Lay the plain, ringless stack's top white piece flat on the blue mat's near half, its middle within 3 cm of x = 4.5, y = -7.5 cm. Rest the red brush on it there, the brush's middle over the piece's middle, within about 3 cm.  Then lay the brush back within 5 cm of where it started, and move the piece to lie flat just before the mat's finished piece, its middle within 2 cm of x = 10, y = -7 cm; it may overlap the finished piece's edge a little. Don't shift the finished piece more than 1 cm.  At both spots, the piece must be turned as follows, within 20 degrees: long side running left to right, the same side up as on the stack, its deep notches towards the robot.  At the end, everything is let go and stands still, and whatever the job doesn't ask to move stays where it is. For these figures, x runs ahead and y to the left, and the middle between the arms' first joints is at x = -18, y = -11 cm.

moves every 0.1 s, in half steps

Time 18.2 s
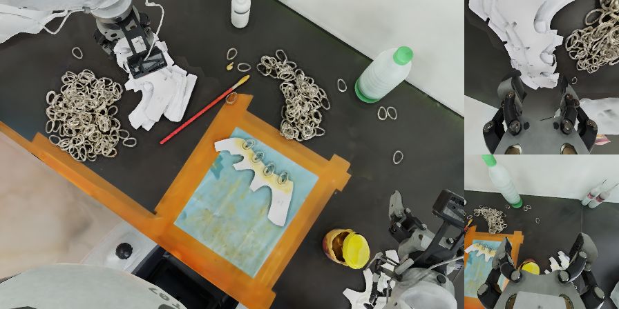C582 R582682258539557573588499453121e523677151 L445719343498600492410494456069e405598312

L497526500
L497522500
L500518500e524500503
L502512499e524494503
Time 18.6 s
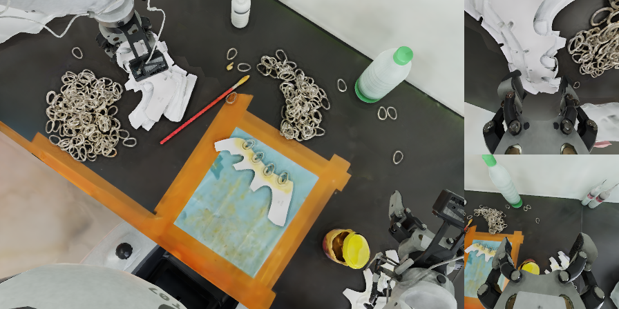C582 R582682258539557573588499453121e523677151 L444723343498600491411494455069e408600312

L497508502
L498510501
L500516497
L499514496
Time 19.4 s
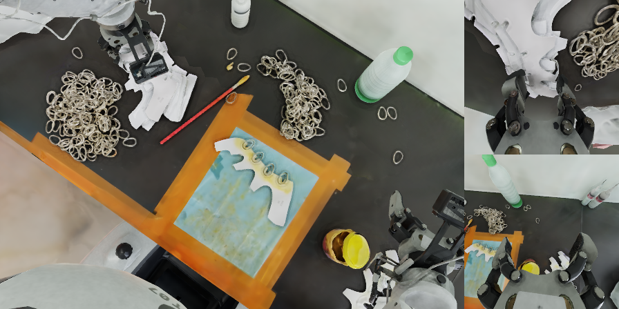C582 R582682258539557573588499453121e523677151 L444726343498600491410494456052e412600312

L501498502500500500460
L502500499500500500460
L500500500500500500460
L499500498500500500460
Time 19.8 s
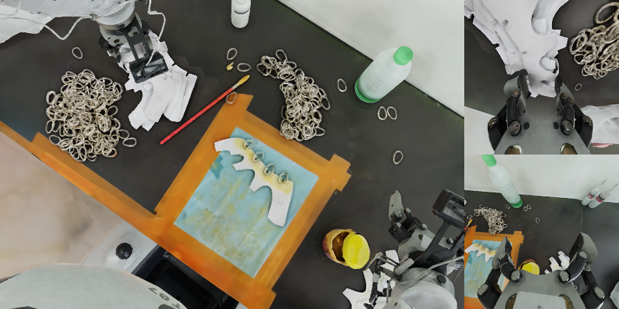C582 R582682258539557573588499453121e523677151 L444726343497600492410494456049e412600312

hold
hold
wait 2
L502486499
L502472499
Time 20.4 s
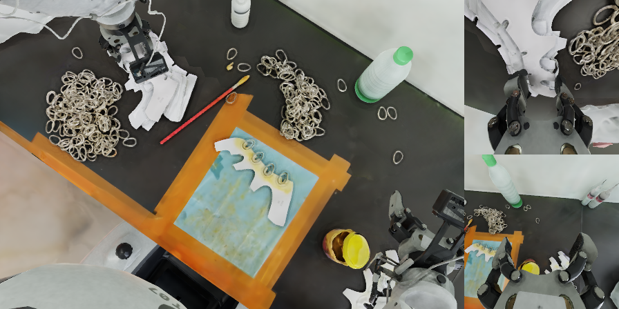C582 R582682258539557573588499453121e523677151 L444725343498600491410494456049e412599312

L508460484500498500490
L513456466500496500490
L525472446497494500490
L531490436496492498490e503480498
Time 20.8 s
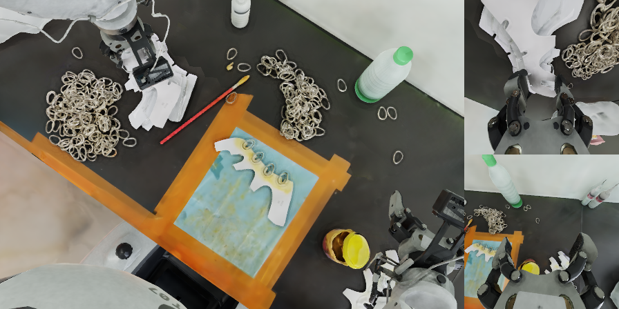C582 R582682258539557573588499453121e523677151 L448718335498600491412494452049e408594311

L529498433496492498490e512482499
L524498437498494501490
L526500433498494501490
L530500432497494500490
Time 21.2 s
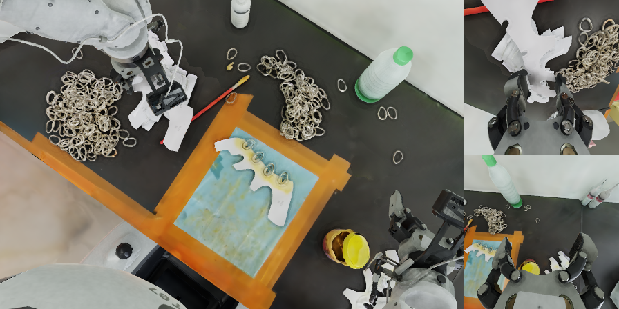C582 R582682258539557573588499453121e523677151 L453718322499599489416493447049e410591311

L533498433497494500490
L533498433497494500490
L530498432497494500490
L529500430497494500490
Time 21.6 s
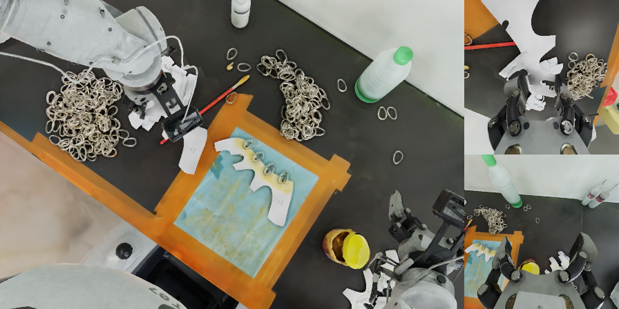C582 R582682258539557573588499453121e523677151 L459717310499599488419493442049e412591312

L528502429497494500490
L528502429496494501490
L528500429496494501490
L529500430497494500490e514518502
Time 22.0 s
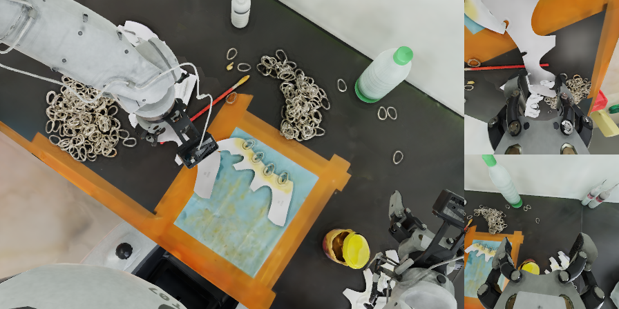C582 R582682258539557573588499453121e523677151 L466717295500599487422492437049e418592312

L528502429497494500490e514522502
L530502428494494499490
L530500428494494499490
L529500430497494500490
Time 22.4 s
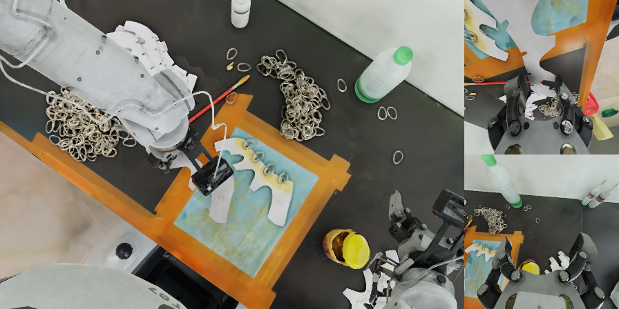C582 R582682258539557573588499453121e523677151 L471717283502599485426491433049e422595312

L528502429497494500490
L528502429497494500490e529530499
L526500430496494501490e526534499
L527512427494492499490
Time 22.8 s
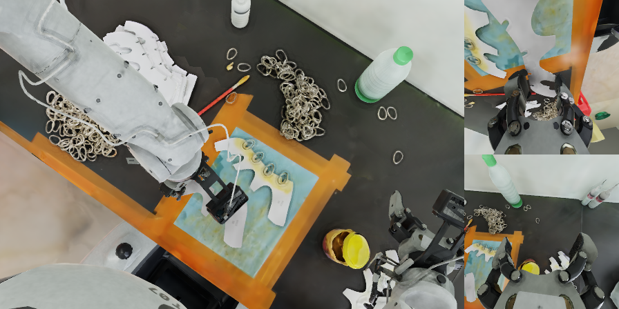C582 R582682258539557573588499453121e523677151 L478718268503599484430490429049e429601312

L527522434497492500490
L518522443497494502490
L514514468
L507522485
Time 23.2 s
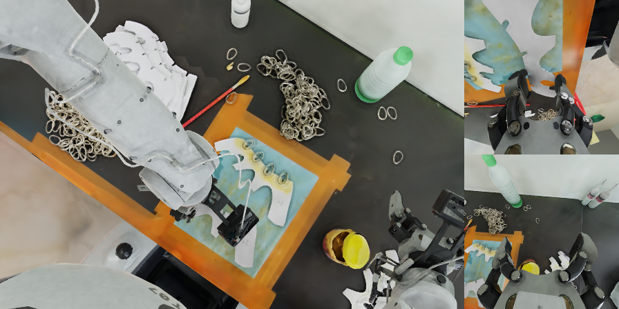C582 R582682258539557573588499453121e523677151 L481721259503598482433489427049e436607310

L504530492
L501530492e502532496
L500526493e500528497
L503520493
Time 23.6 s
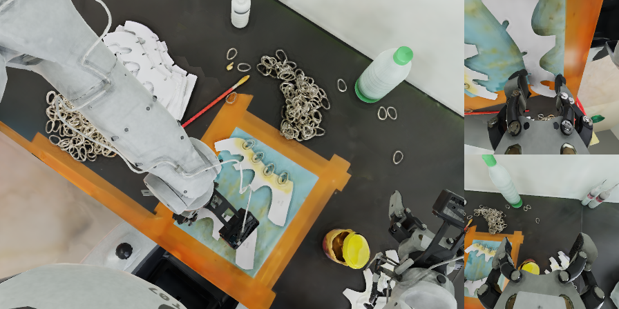C582 R582682258539557573588499453121e523677151 L482726257503598482433489427049e437611309

L503512498
L502512499
L500514500
L500518500
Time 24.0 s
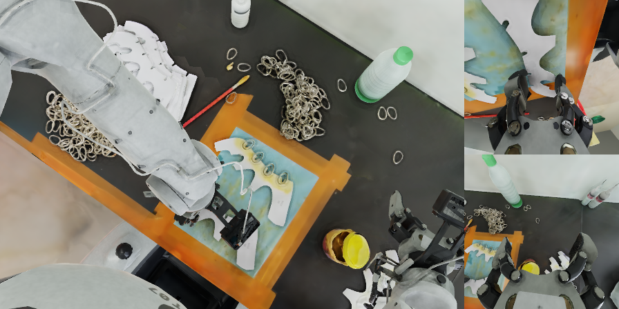C582 R582682258539557573588499453121e523677151 L482728257503598482433489427049e438613309

L500518500
L500514500
L498506501
hold
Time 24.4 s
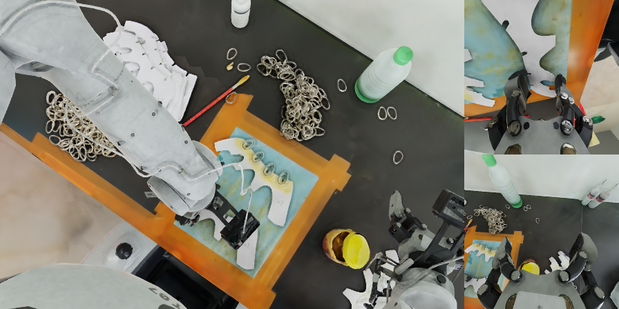C582 R582682258539557573588499453121e523677151 L482730257503598482433489427049e438614309

hold
hold
L500502500499500498516
L500502500499500498516
L497502500500498500514
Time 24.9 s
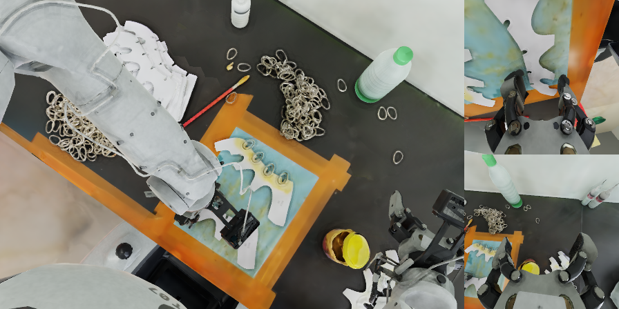C582 R582682258539557573588499453121e523677151 L482731257504598482433489427062e438614309

hold
hold
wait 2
L500484500
L501466502
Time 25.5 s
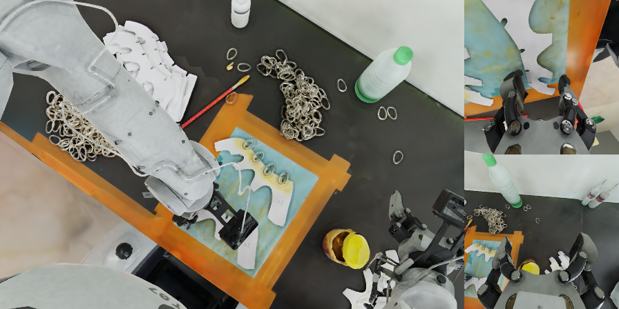C582 R582682258539557573588499453121e523677151 L481729257503598482434488426063e437613309

L507444517
L507430531
L509446537503486498500
L508470536503474498500
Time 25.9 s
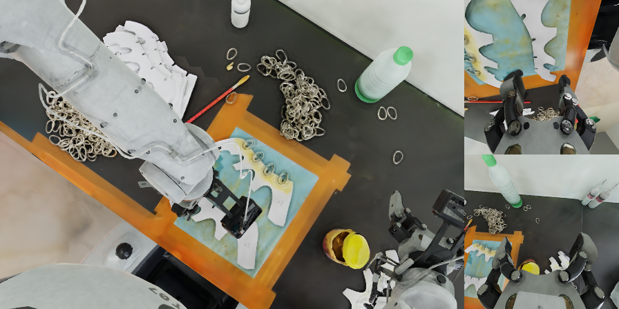C582 R582682258539557573588499453121e523677151 L482719262505598483439489422063e431606311

L504486534503466498493e454506508
L507490537505462497493e453512506
L503494539502462499492
L503496547502462499495
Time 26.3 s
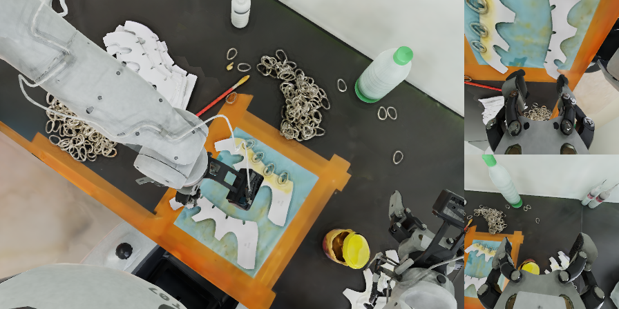C582 R582682258539557573588499453121e523677151 L483717270510599487461492408055e423607312

L506498557505462497493
L506498557505462497495
L506498557503460498493
L506496557503460498495
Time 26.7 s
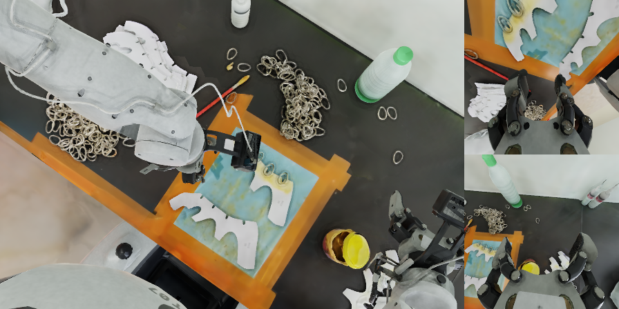C582 R582682258539557573588499453121e523677151 L484716281514599493489495401048e417608312

L504496558503462498493
L506498557503462498495e469516497
L504498558503460498493e470520496
L504498554503460498495
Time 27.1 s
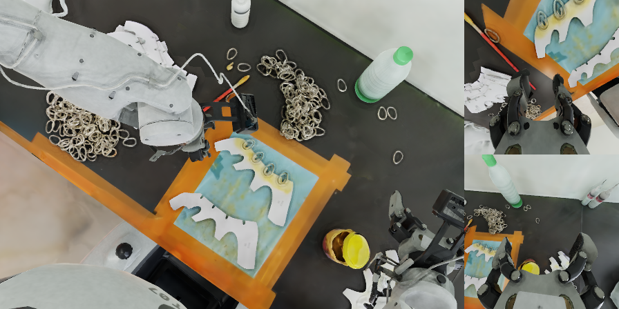C582 R582682258539557573588499453121e523677151 L485716292517599500517497401040e411610312

L506498557503462498493
L506498557503462498495
L503498557504464499493
L503498547503470498495
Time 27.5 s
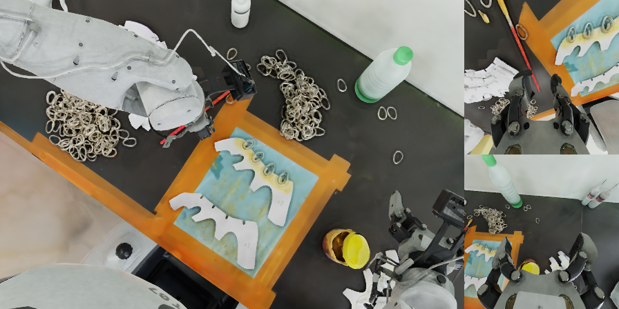C582 R582682258539557573588499453121e523677151 L486715302517598506539499408033e409611312

L504498537503476498500
L502498530502480499500
L503498525502482499500
L502500523502486499500
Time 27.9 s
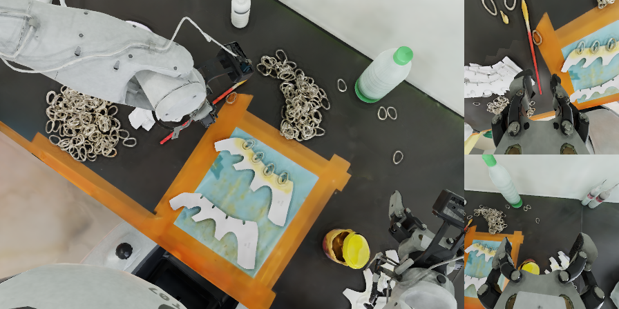C582 R582682258539557573588499453121e523677151 L486715308517598510554500416031e408612311

L501500519502488499500
L502500516502490499500
L502500513500492500495
L500500514500490500495
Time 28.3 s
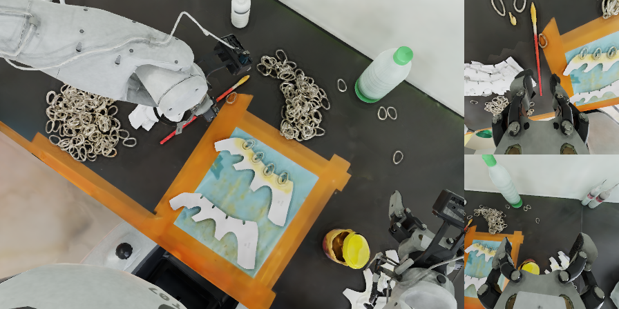C582 R582682258539557573588499453121e523677151 L486715311516598512559500420028e408613311

L502498516502490499500e496512498
L502498510502494499500
L499500506
hold
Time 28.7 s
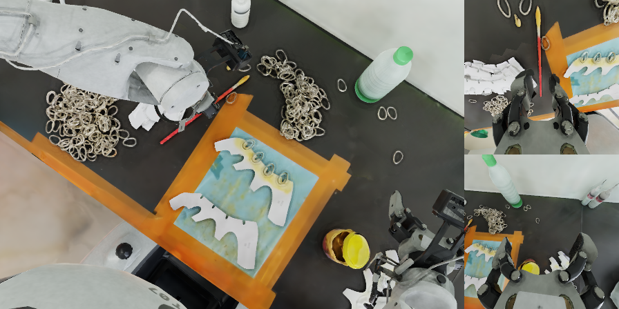C582 R582682258539557573588499453121e523677151 L487715312516598513562500422027e407614311

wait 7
L501514502
L501526504
L502542503
L501548504
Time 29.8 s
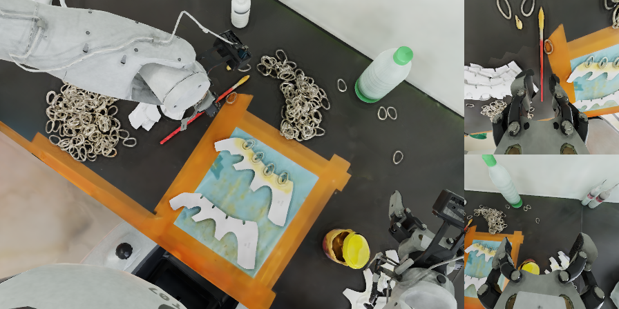C582 R582682258539557573588499453121e523677151 L487719314516598514563500422027e408617311

L498542501
L499534498
L500528497
L500526497
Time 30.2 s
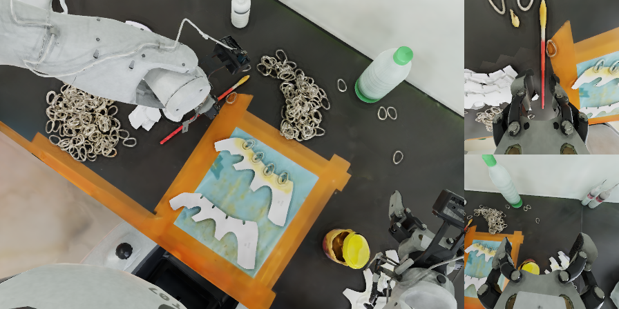C582 R582682258539557573588499453121e523677151 L487727315516598514563500422027e410620310

L500520497
L500518497
L502512496
L502510496
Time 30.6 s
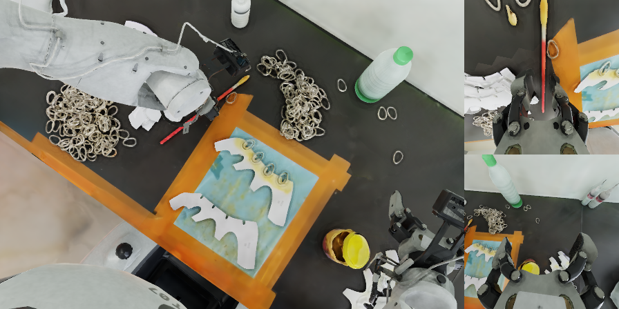C582 R582682258539557573588499453121e523677151 L487730315516598513563501422027e411622310

L502512496
L500516497
L500512497
L502506496
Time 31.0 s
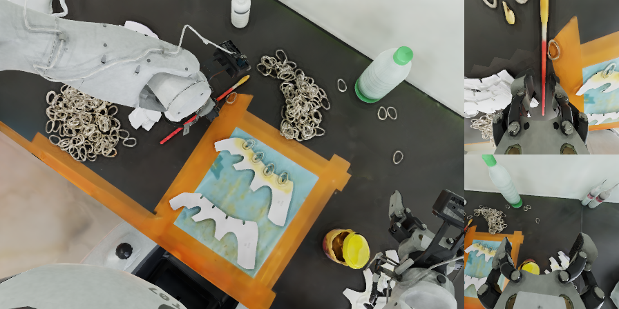C582 R582682258539557573588499453121e523677151 L486732315516598513563501422027e412623309

L502502496
L502502496500502500473
L502502496500502500473
L502500496500502500486
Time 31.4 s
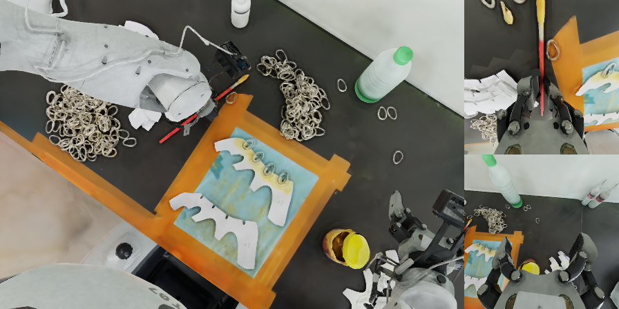C582 R582682258539557573588499453121e523677151 L487732315516598513562501422005e412623309

hold
hold
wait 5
L500484500
L500470500
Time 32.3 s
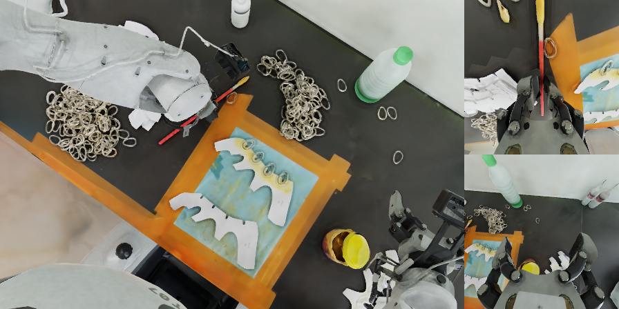C582 R582682258539557573588499453121e523677151 L487731314516598513561500421005e412622310

L504448492
L507434478
L511448470499512498496
L511470470499526498496
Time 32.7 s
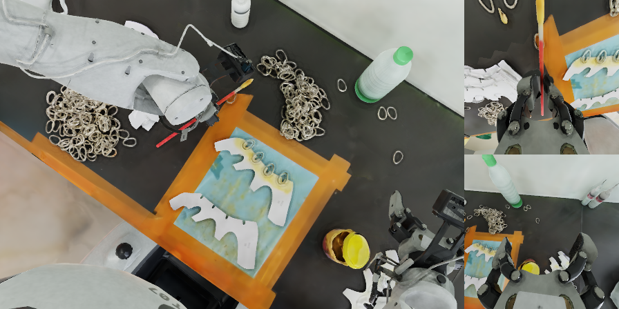C582 R582682258539557573588499453121e523677151 L488721309517598511556500417005e410617311

L508488463500532500496
L508492455501534502496
L511496443500536500496
L513498439500538500496e512506499
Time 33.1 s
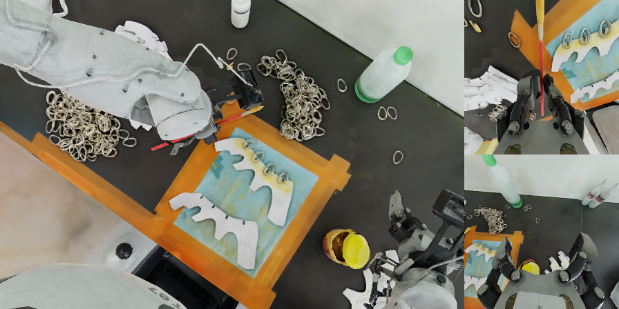C582 R582682258539557573588499453121e523677151 L490720299519598507533501406005e413615311

L511498436500538500496e516510498
L513500432500536500496
L513500432500536500496
L513498435500536500496
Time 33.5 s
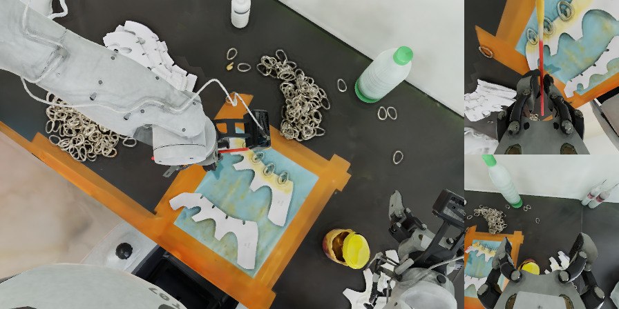C582 R582682258539557573588499453121e523677151 L492720285520598502506501400005e418616311

L512498438500536500496
L514498436500538500496
L514498436500538500496
L514498436500536500496e535510495
